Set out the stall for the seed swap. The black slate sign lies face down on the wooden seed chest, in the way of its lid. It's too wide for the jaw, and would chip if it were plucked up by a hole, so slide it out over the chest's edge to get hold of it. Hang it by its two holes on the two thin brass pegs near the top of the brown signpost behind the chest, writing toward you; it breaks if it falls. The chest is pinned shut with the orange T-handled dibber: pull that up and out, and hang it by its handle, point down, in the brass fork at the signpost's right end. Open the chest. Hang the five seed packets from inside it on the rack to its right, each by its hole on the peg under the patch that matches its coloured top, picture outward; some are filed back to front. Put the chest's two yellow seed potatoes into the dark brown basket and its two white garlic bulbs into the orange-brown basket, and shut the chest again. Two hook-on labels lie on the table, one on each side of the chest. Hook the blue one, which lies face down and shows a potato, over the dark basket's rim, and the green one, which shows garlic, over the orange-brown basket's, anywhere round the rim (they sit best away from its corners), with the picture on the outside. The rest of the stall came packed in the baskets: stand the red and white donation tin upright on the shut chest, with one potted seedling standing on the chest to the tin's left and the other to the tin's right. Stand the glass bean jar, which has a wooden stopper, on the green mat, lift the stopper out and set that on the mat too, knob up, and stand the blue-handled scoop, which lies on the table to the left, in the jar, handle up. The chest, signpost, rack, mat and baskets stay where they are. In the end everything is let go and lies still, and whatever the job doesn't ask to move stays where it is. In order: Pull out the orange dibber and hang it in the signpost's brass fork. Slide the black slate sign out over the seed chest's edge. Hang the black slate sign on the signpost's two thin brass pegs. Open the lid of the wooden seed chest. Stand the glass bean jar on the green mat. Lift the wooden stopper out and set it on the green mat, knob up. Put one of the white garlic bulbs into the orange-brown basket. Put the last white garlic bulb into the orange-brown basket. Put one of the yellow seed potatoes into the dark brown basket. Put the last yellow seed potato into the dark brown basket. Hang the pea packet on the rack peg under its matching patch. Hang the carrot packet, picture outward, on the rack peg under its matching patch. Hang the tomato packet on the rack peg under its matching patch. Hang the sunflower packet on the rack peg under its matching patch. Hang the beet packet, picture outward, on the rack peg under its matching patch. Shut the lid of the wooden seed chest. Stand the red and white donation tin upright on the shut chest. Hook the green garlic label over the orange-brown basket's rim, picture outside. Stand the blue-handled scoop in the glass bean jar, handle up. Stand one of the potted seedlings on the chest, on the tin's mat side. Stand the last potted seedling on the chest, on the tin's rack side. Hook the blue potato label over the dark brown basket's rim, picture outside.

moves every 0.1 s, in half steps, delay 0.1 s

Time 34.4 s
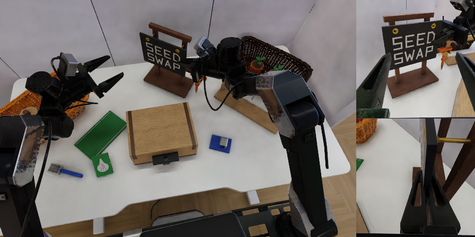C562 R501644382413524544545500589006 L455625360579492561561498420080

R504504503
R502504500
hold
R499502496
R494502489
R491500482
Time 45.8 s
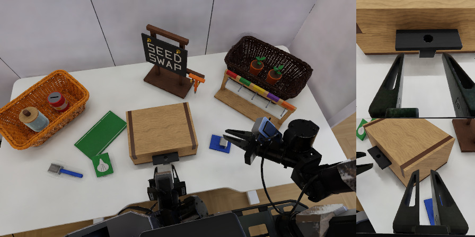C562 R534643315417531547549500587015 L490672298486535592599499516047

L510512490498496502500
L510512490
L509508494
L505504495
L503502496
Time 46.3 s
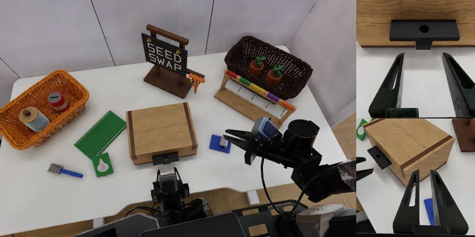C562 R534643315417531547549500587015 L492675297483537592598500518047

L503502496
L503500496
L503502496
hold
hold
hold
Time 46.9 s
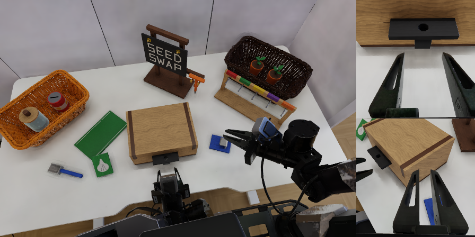C562 R534643315417531547549501587015 L492675296484536592598500518047

hold
L496508518
L495516536500498500500
L486522548
L481526551
L485472534
L487420516
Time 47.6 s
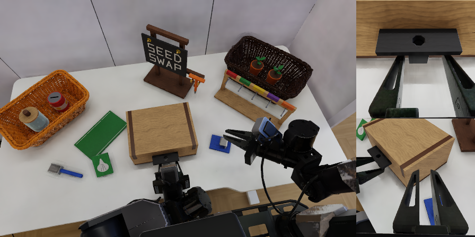C562 R534643315417531547549501587015 L492678304483536592598500518047

L496382518
L498374530505498495500
L493382545505498495500
L489388555503498495500
L484398568503496495500
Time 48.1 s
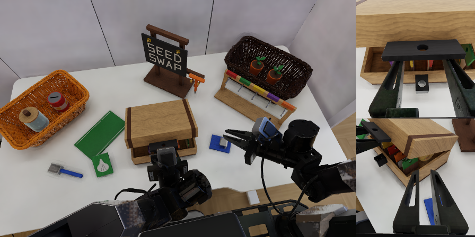C562 R534643315417531547549501587015 L490655310483537591598503517047

L482404578503496496500
L478416587
L477424595503496495500
L476444589503496495500
L477462581
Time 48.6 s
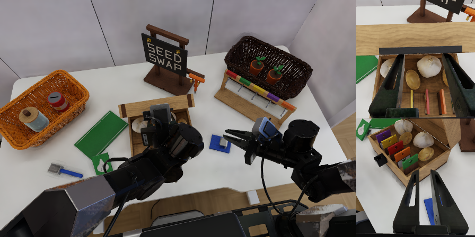C562 R534643315417531547549501587015 L488635329483537592598501517047

L480478569
L485486546
L486492540
L488496538
L486496538
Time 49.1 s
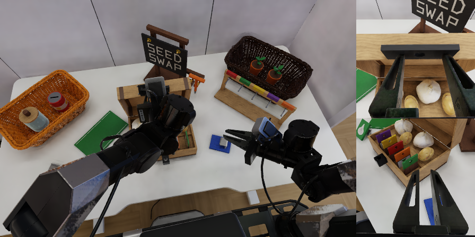C562 R534643315417531547549501587015 L485630341483536592598500518047

L485498532
L487498526
L487498524
L490498520
L490498520
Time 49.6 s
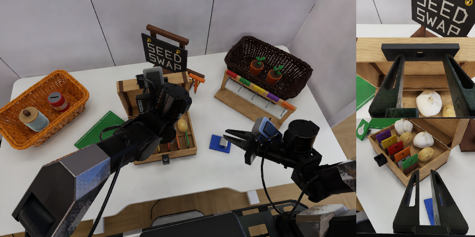C562 R534643315417531547549501587015 L484630347483536592598499518047

L490498520
L490500518
L491500513
L493500507
L493500505
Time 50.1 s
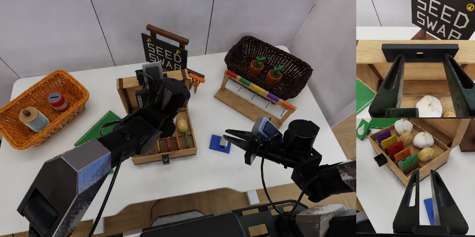C562 R534643315417531547549501587015 L484629350483536592598499519047

L493500503
L493500503
L493500503
L496500501
hold
hold
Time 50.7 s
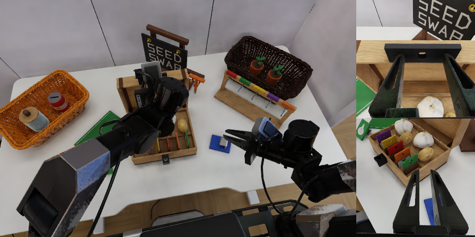C562 R534643315417531547549501587015 L483629351482536592598500519047

hold
L500500500500500500537
L500500500500500500537
L500500500500500500524
L500500500500500500506
hold
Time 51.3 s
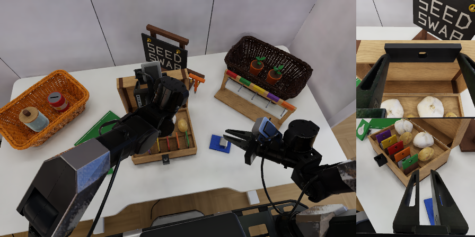C562 R534643315417531547549501587015 L483630351482536592598500519083

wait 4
L490496471
L479494445496500499500
L478488436
L471494441496502499500
L456510446494502499500
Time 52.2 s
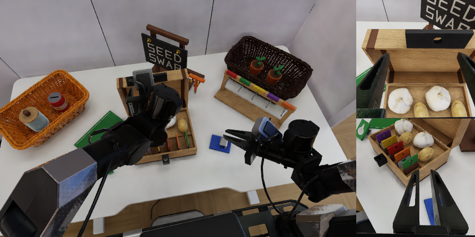C562 R534643315417531547549501587015 L478628342482538591598500519084

L445516448492502498500
L460510467
L457506469496498499500
L450514463494500499500
L438518455492498498500
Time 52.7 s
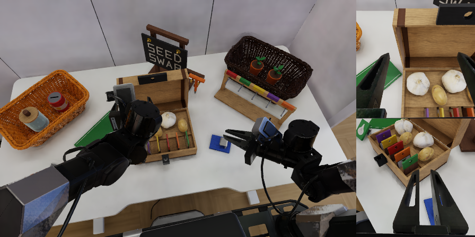C562 R534643315417531547549501587015 L468632332483543589598501518084

L457508469
L456510477496500497500
L445516479493500496500
L426522475490498498500
L450510484
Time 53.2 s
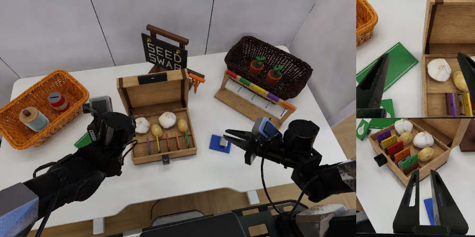C562 R534643315417531547549501587015 L455636325484549586598500518084

L449514490494498499500
L440518492492500498500
L422524492490496498500
L448512496494496499500
L449514500494498499500
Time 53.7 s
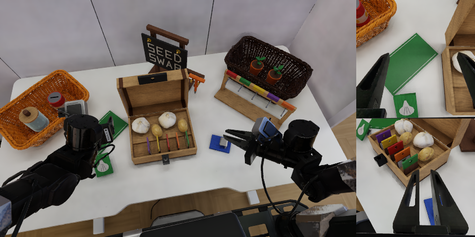C562 R534643315417531547549501587015 L441640323484555582598500519084

L442520503490500498500
L422524502488496498500
L447516501492496498500
L446518505492496498500
L441524508490500498500
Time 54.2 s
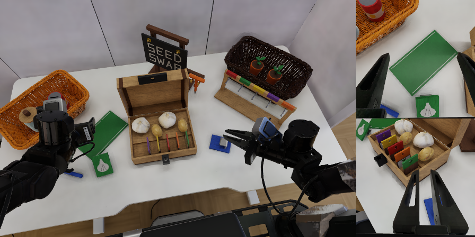C562 R534643315417531547549501587015 L428643324485560578598500519084

L424528511488496498500
L449520508492496498500
L449518512494496499500
L441522517490500498500
L425526519488498498500
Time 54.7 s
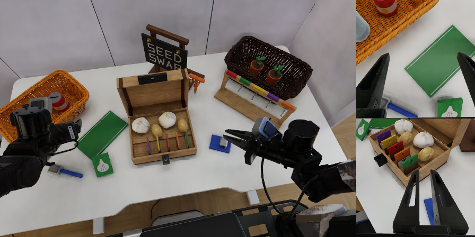C562 R534643315417531547549501587015 L415649326486567573598500518084

L448518514492498498500
L450516514492496498500
L443522517490500498500
L427524520490498498500
L449520512492496498500
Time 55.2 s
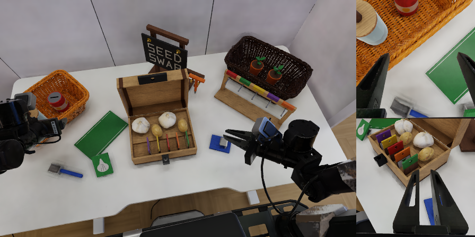C562 R534643315417531547549501587015 L401654329487573567598500518084

L450518514492496498500
L443520517490500498500
L431522521490498498500
L450520514493498496500
L461514512495498497500
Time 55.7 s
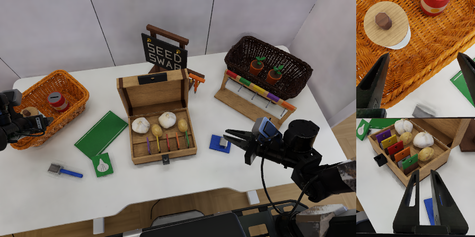C562 R534643315417531547549501587015 L387660333488579561598500519084

L465514511
L465510513496500499500
L472512509
L476508509496500499500
L480506506
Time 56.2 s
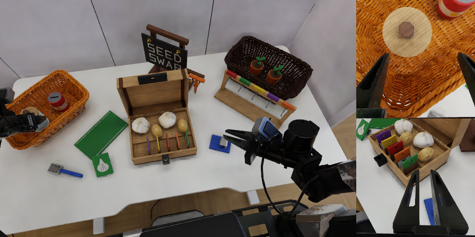C562 R534643315417531547549501587015 L379663335489581557598500519084

L484506507
L487506505498500500500
L487506505
L485506505
L489504504498500500500
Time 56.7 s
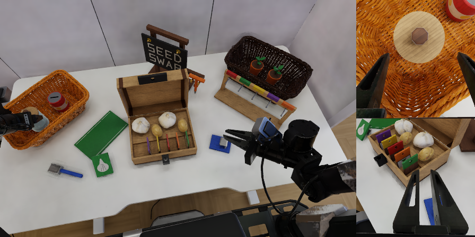C562 R534643315417531547549501587015 L376664336489582556598500519084

L496502501
hold
hold
hold
L498514512
L496524520
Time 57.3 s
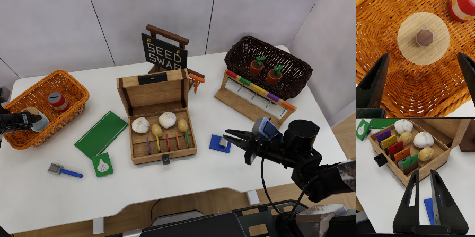C562 R534643315417531547549501587015 L375664336489583555598500520084

L498532522
L498526520
L500518518
L501514515
L503512513
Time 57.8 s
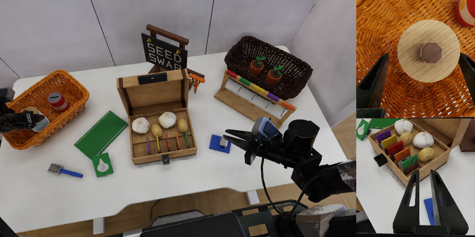C562 R534643315417531547549501587015 L373670340489583555598500520084

L502512513
L501512515
L502512513
L504506509
L505502507
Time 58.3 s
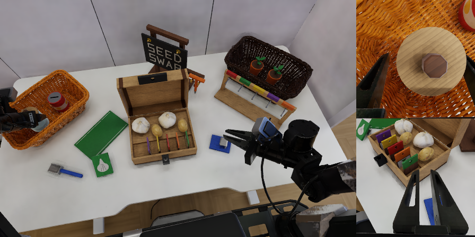C562 R534643315417531547549501587015 L373673342489583555598500519084

L505498505
L505500505
L505500503
L505500503
hold
hold
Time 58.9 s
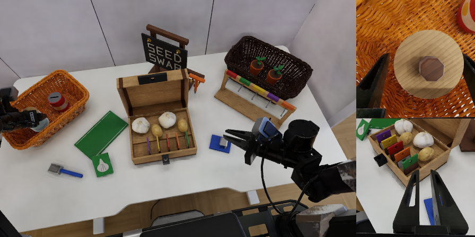C562 R534643315417531547549501587015 L373673342489583555598500519084

hold
hold
L500500500500500498460
L500500500500500500460
L498500500500500500460
L500500500500500500460
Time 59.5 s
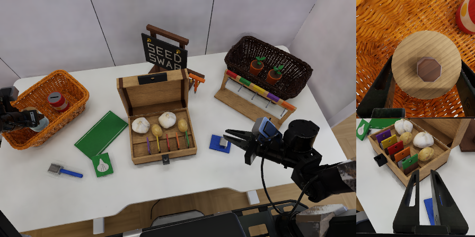C562 R534643315417531547549501587015 L373673343489583555598500519062

L500500500500500500460
L500500500500500500460
L516462499
L533426499
L556396505504504501490
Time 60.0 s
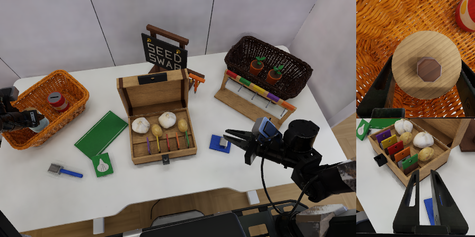C562 R534643315417531547549501587015 L375672341490585552598499520062

L565378513509506504490
L572384508507506504490
L574390507505506503490
L580400506505506503490
L588406508508506502490
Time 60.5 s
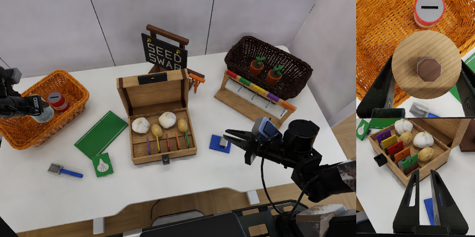C562 R534643315417531547549501587015 L391649341491585553598500517062

L589442506508506502490
L583474505506506501490
L577494501504506501490
L569516500
L563530501
